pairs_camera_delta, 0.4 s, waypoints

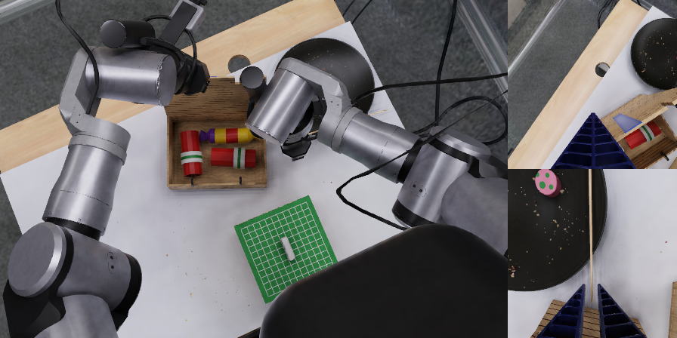R 74 -61 1122, 16 12 98, 31 94 -16, 18. L -110 -182 988, 23 -26 94, 87 49 -8, 0. Camera 1129, 0 -17 -99

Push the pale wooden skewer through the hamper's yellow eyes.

R: position x=+0 y=+1 z=+1 rotation rx=+0.1 ry=+0.3 rz=+0.1 grip=-18 | L: position x=+0 y=+0 z=+0 rotation rx=+0.0 ry=+0.0 rz=-0.1
